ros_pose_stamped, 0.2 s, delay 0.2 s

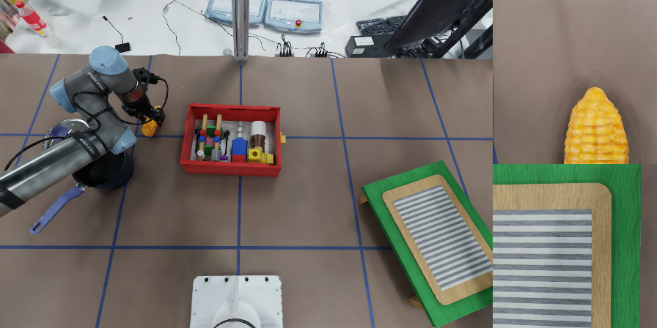R 265 -674 252, -3 8 -100, 30 -95 -8, 43. L 653 326 23, 2 0 -100, -21 -98 0, 62. Camera 188 -20 788, 36 -1 -93, 0 -100 1
right_pose: {position: {x: 0.2652, y: -0.6743, z: 0.2520}, orientation: {x: -0.987, y: -0.155, z: 0.008, w: 0.042}}
right_gripper: {position: 0.0433}
left_pose: {position: {x: 0.6526, y: 0.3264, z: 0.0227}, orientation: {x: -0.994, y: 0.107, z: -0.008, w: 0.000}}
left_gripper: {position: 0.0621}

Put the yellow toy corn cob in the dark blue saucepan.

right_pose: {position: {x: 0.2653, y: -0.6741, z: 0.2522}, orientation: {x: -0.987, y: -0.155, z: 0.008, w: 0.042}}
right_gripper: {position: 0.0436}
left_pose: {position: {x: 0.6524, y: 0.3248, z: 0.0179}, orientation: {x: -0.994, y: 0.108, z: -0.007, w: 0.000}}
left_gripper: {position: 0.0624}
